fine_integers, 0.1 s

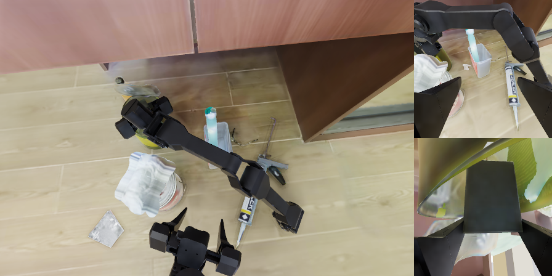R 574 73 221, 83 16 -53, -14 99 7, 67. L 153 36 337, 57 -58 -58, -71 -70 0, 85. Camera 164 14 828, 31 -16 -94, -47 -88 -1
57427,7253,22110,-1139,21345,1549,6678,15302,3618,33727,23213,-9669,11932,8467

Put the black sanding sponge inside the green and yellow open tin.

57546,7268,21728,-1161,21489,1501,6030,15308,3604,33745,23215,-9670,11930,8600
